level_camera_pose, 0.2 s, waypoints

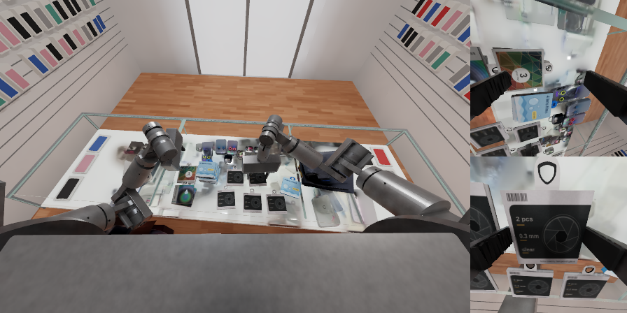R 116 743 378, 0 100 -1, 100 0 5, 89. L -263 665 435, 0 97 26, 0 -26 97, 96. Base. Head 0 56. Camera 768, 0 83 56, 100 0 0
R529686345500600499600500505089 L434666359500597526500474597096 B500500500 E500500

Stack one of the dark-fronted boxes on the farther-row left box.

R529683345500600500600500504087 E500499
